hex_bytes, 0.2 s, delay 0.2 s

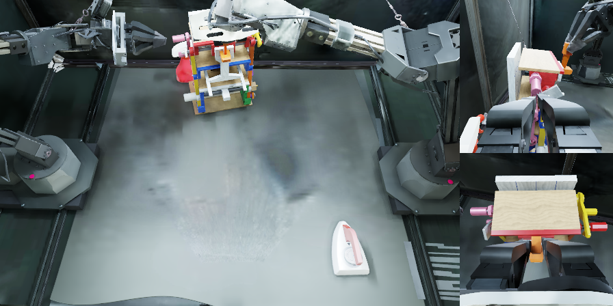R -15 500 619, -13 75 64, 98 0 20, 11. L -166 540 662, 98 14 16, 17 -5 -98, 0. Camera 810, -1 84 54, 100 1 0

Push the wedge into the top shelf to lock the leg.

7F480180A800800800FFF800800800800800800FFF
